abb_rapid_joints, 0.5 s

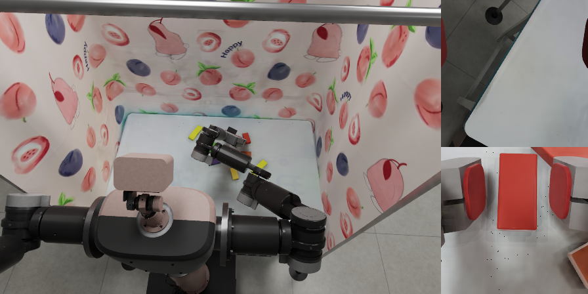R joints -47 119 -154 47 -7 -93 -89, 589 -212 29, 48 -27 -83, -49 -87 0, 51. L joints 65 -103 -25 -112 -16 -79 -149, 262 479 362, 58 -5 -82, 46 -80 38, 105. Camera -209 -175 1231, 53 3 -85, 6 -100 0
T_ROB_R: MoveAbsJ [-47.3,118.8,-153.8,47.1,-6.7,-92.6,-89.0], vmax, fine, tool0;
T_ROB_R: g_MoveTo 51.0;
T_ROB_L: MoveAbsJ [64.9,-103.4,-24.7,-111.8,-16.2,-79.3,-149.4], vmax, fine, tool0;
T_ROB_L: g_MoveTo 104.7;

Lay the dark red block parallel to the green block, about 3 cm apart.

T_ROB_R: MoveAbsJ [-48.3,118.5,-153.8,47.7,-7.4,-92.2,-89.4], vmax, fine, tool0;
T_ROB_R: g_MoveTo 49.4;
T_ROB_L: g_MoveTo 106.0;
